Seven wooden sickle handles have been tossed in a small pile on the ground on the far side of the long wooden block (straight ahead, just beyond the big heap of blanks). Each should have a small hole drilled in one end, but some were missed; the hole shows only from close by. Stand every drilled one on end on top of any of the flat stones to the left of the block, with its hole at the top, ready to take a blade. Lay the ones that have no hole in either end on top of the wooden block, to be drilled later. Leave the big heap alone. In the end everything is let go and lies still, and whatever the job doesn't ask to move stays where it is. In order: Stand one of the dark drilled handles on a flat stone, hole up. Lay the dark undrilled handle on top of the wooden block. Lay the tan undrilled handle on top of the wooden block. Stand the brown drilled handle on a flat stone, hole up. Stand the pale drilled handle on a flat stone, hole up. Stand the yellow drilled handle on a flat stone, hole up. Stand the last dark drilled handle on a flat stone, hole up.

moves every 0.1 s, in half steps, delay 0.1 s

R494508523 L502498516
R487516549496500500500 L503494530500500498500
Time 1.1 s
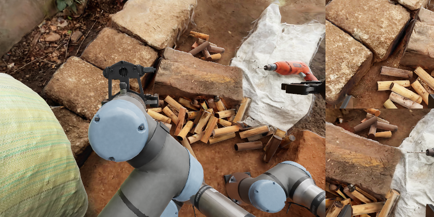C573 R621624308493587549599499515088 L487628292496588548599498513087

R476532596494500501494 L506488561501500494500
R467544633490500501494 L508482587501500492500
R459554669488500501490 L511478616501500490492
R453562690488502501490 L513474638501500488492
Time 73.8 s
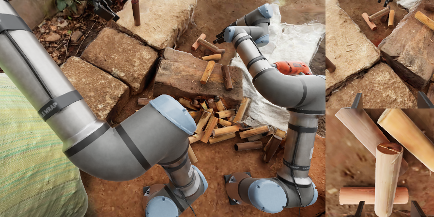C573 R600725434452586515450487414058 L468622370550583523543500410067

R448602513496506500500
R453596511
R461576510
R469562507
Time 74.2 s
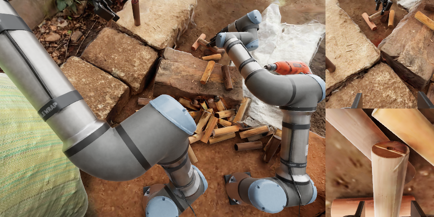C573 R594736436453587515448486416058 L468622370550583523543500410067

R480542504
R488528501
R494518499
R496512500
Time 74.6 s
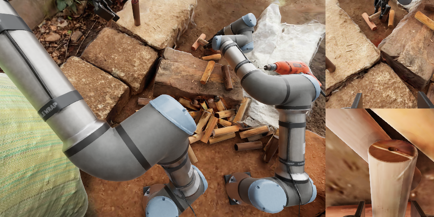C573 R592741436453587515448486416058 L468622370550583523543500410067

R498510500500500500460
R500508498500500500460
R500508498500500500460
R500508498
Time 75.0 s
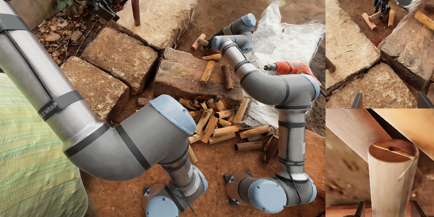C573 R592741436452587515448486416040 L468622370550583523543500410067

R500508498498500500460
R500506498498500500464
R500506498498500500464
R500506498498500500464
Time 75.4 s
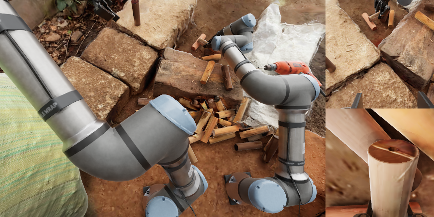C573 R592741436453587515448486416036 L468622370550583523543500410067

R500508498
R500508498
R500508498
R500484498
R500462498
R496412500509492495490
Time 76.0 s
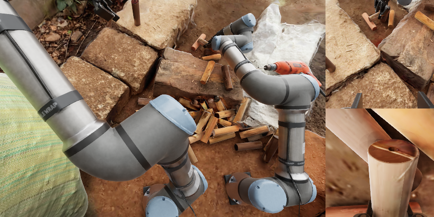C573 R592741436453587514448485416036 L468622370550583523543500410067

R490362503517486490490
R473322507538466478490
R457300508556448465490
R439300512569432453490
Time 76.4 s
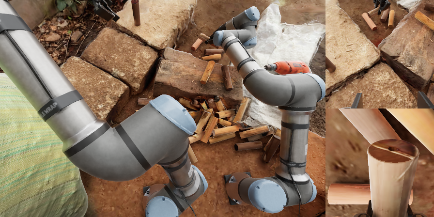C573 R590724437456588519454496411036 L468622370550583523543500410067

R422304516578422443490
R408322519579418435490
R395336522579414429490
R383352523576414423490
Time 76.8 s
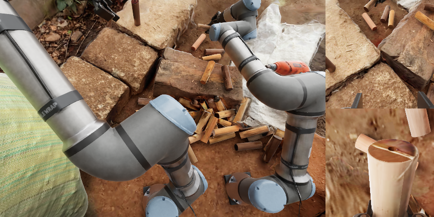C573 R580702439469588535489533406036 L468622370550583523543500410067

R373364524574414417490
R363378525569416410490
R355388526566418406490
R344402529562420402490
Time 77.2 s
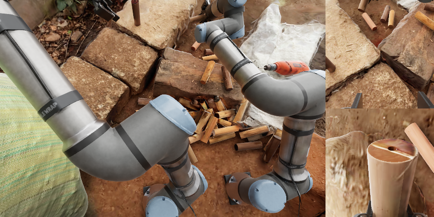C573 R565687442484583553537555425036 L468622370550583523543500410067

R336412530558424399490
R326426531553428395490
R320448531549432392490
R324468529542440398490
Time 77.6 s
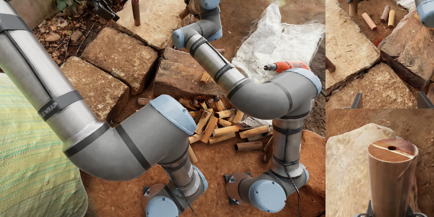C573 R545677446498572569578544457036 L468622370550583523543500410067

R329484527538448403490
R351506524528458416490
R371524520523468430490
R408534513515478449490
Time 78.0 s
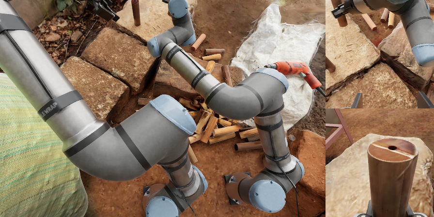C573 R525676450508560580597514480036 L468622370550583523543500410067

R437540508509486467490
R463532504506492480490
R480522502503496490490
R490512501
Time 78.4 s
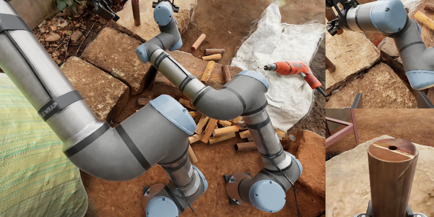C573 R518680451511555582599502486036 L468622370550583523543500410067

R496506502
hold
hold
hold
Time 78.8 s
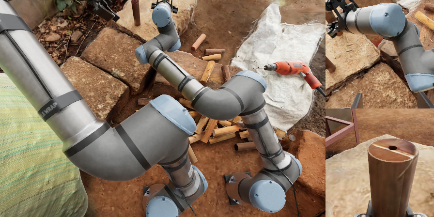C573 R517681451511555583599501486036 L468622370550583523543500410067

hold
R500502500
R500504500
R500506500
R500508500
R500508500
R500508498
R500508498
R500510498
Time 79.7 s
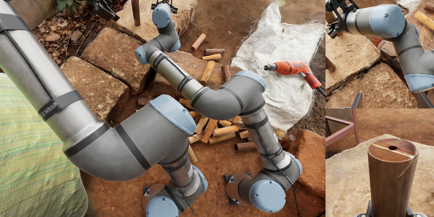C573 R517682451511555583599501486036 L468622370550583523543500410067

R500510498
R500510500
R500510500
R500510500
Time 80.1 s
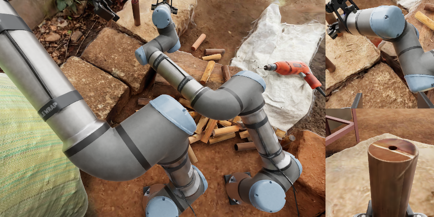C573 R517683451511555583599501486036 L468622370550583523543500410067

R500508500
R500510500
R500512498
R500500500
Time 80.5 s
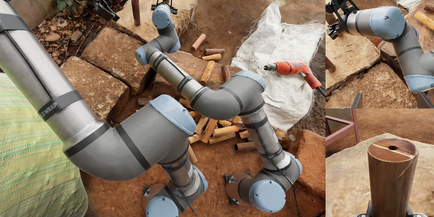C573 R517683451511555583599501486036 L468622370550583523543500410067

hold
R500498500
hold
hold
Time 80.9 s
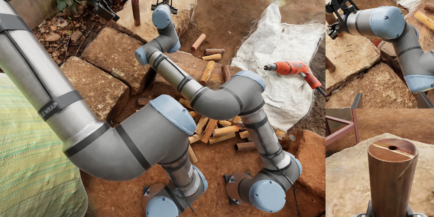C573 R517683451511555583599501486036 L468622370550583523543500410067

hold
hold
hold
R500498500502500500534
R500498500502500500534
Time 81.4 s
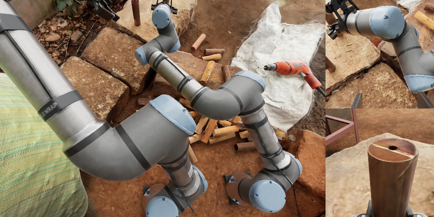C573 R517683451511555583599501486036 L468622370550583523543500410067

R500496498502500500534
R500498498500500500534
R498484480500500500529
R494468463500500500512
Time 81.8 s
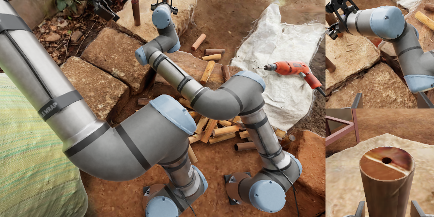C573 R517683451511555583599501486070 L468622370550583523543500410067

R509454431493490485500
R525446406487480473500
R553468407473462447500
R577490413463446428500
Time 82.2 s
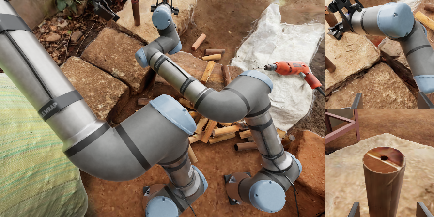C573 R519678443511557581599493492070 L468622370550583523543500410067

R593518431456432415500
R606536448451424409500
R610548461449416409500
R609554471449412411500
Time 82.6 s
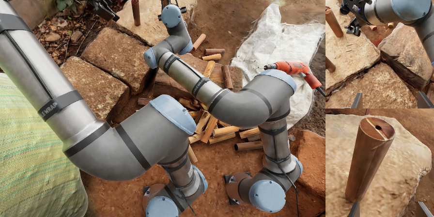C573 R530680435511568573588460524070 L468622370550583523543500410067

R609560479448406415494
R608562484448402417494
R606564488448398420493
R603564492447396424490
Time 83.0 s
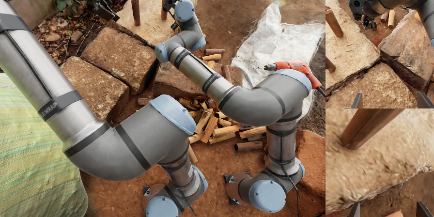C573 R543688433512579561552443563065 L468622370550583523543500410067

R601566498447394430500
R598568502446392434500
R598576506446388438500
R598578508445386442500
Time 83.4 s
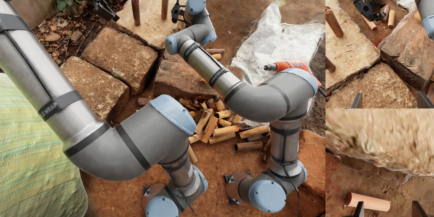C573 R555696433512587547501452588060 L468622370550583523543500410067

R593582511445384448500
R591586515446384453500
R585588518450390461500
R578590520453398467500
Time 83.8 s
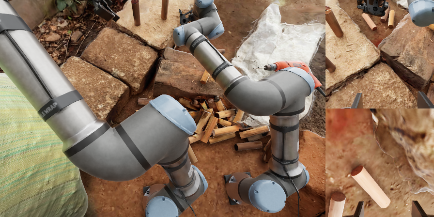C573 R566705434513594532451478584060 L468622370550583523543500410067

R566590523460414476500
R556592522468430481500
R542580518477450488500
R529568515485468492500
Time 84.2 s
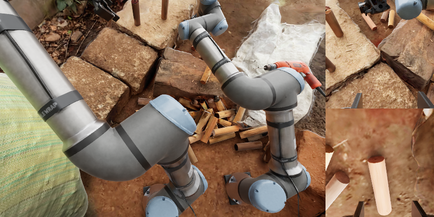C573 R574716437514597521423497564060 L468622370550583523543500410067

R519548510492482495500
R511530507496490498500
R506518505
R504508502
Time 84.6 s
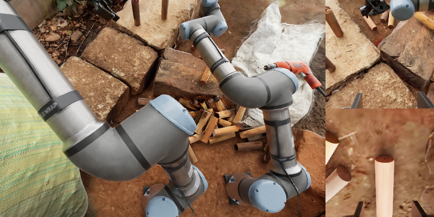C573 R576721438514597519418500558060 L468622370550583523543500410067

R502504502
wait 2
R504520504
R505538507
R511570513
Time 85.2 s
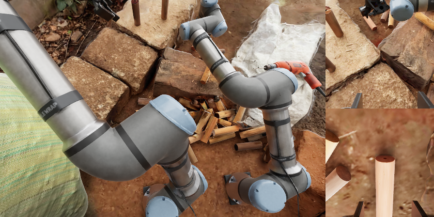C573 R576723438514597519418500557060 L468622370550583523543500410067

R514598517
R516614522
R518622524
R516612522
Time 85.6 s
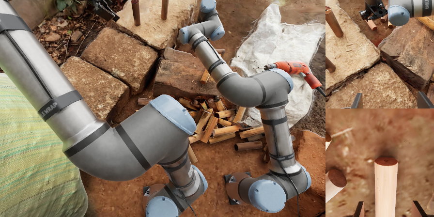C573 R578734440514597519418500557060 L468622370550583523543500410067

R514602519
R513580515
R509562513
R505540509
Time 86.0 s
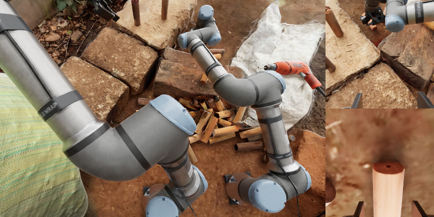C573 R579746443514597519418500557060 L468622370550583523543500410067

R504524504
R502514502
R502508500
R502504500500500500460
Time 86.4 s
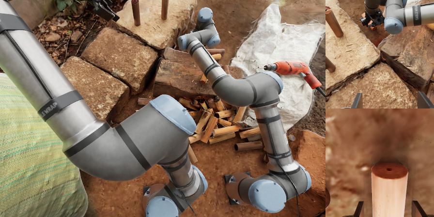C573 R580748443514597519418500557060 L468622370550583523543500410067

R500502500500500500460
R500502500500500500460
hold
R500502500500500500460
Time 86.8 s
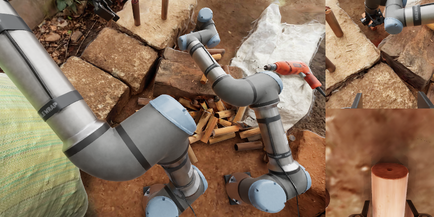C573 R580748443514597519418500557037 L468622370550583523543500410067

R500500500500500500463
R500500500500500500463
R500480500500500500463
R500458500
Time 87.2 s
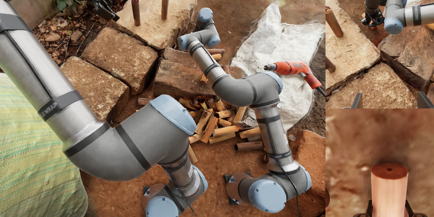C573 R580748443514597519418500557037 L468622370550583523543500410067

R493414493501506506490
R483370486505510513490
R463334472507522529490
R446316459510532543490
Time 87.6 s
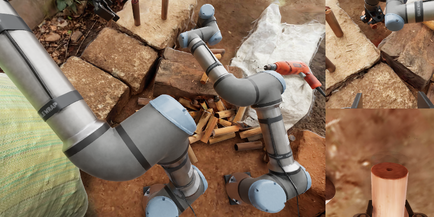C573 R578738442511597520419497559037 L468622370550583523543500410067

R423308448510544559490
R407304443509552569490
R389308439506558579490
R378310438502562585490
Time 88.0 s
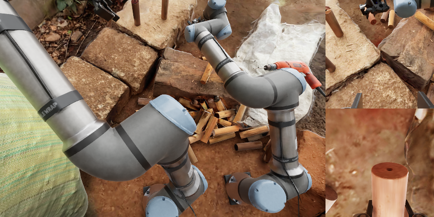C573 R569716436491597523435476572037 L468622370550583523543500410067

R365316439497564592490
R357322442491564596490
R347330445484562601490
R338336448480562605490
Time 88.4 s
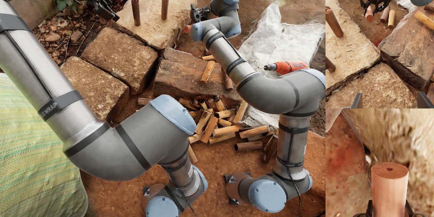C573 R552695430462588529470459586037 L468622370550583523543500410067

R326344451471558608490
R320352454467554611490
R313366460461548611490
R310380465457542610490
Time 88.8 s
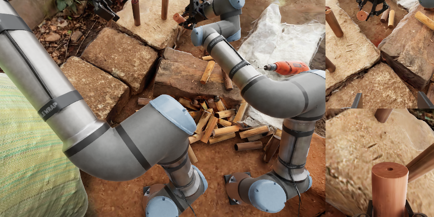C573 R531677425434567534511465593037 L468622370550583523543500410067

R320410472456534602490
R329436479455526594490
R353466486462518579490
R376494492468512563490
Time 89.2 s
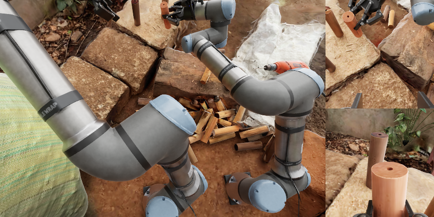C573 R510667422416541535535492593037 L468622370550583523543500410067

R412514493478508544490
R440526496485504527490
R466524497492502515490
R480516498495500508490
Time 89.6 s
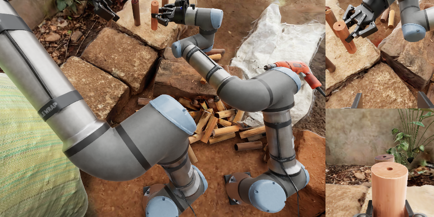C573 R499668422411529535538506592037 L468622370550583523543500410067

R490510499
R494504497
hold
hold
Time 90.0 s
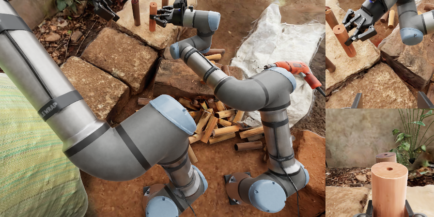C573 R498670422410528534538508592037 L468622370550583523543500410067

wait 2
R498502500
R500504500
R500506500
R500508500
R500506500
R500508500
R500508500
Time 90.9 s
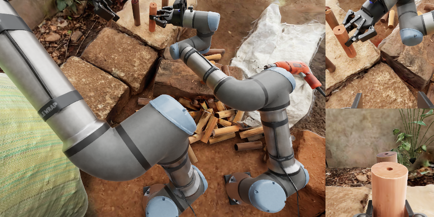C573 R498670422410528534538508592037 L468622370550583523543500410067

R500508500
R500508500
R500510500
R500510500
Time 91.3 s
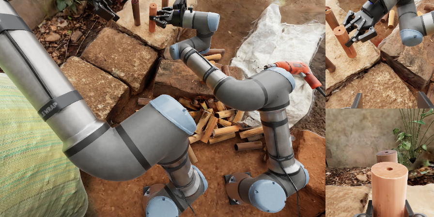C573 R498671422410528534538508592037 L468622370550583523543500410067

R500510500
R500508500
R500508500
R500508502
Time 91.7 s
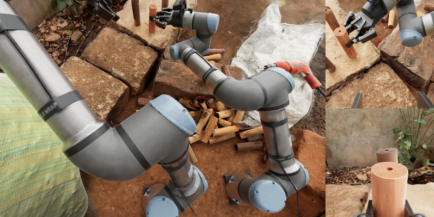C573 R498672421410528534538508592037 L468622370550583523543500410067

R500508502
R502510502
R502508502
R502508500
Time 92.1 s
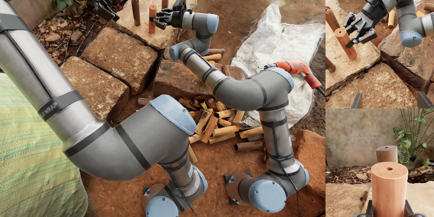C573 R498673422410528534538508592037 L468622370550583523543500410067

R502508500
R500506500
R502508500
R500508502
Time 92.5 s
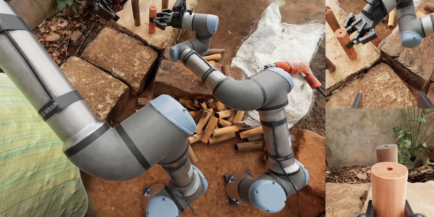C573 R498674421410528534538508592037 L468622370550583523543500410067

R502508502
R502510502
R500500500
hold
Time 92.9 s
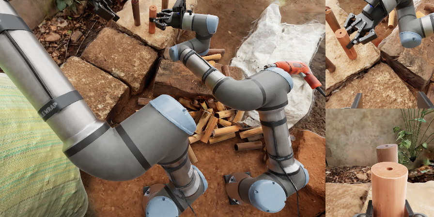C573 R498674421410527534538508592037 L468622370550583523543500410067

R500498500
R500496500
R500494500
R500492500
R500494500
R500494500
R500494500
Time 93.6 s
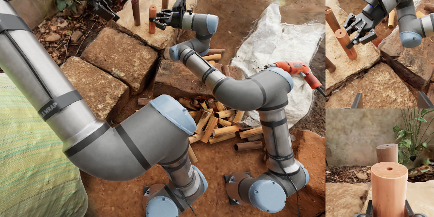C573 R498674421410528534538508592037 L468622370550583523543500410067

R500494500
R500494500502500500533
R502494500502500500533
R502494500502500500533
R502494500502500500533
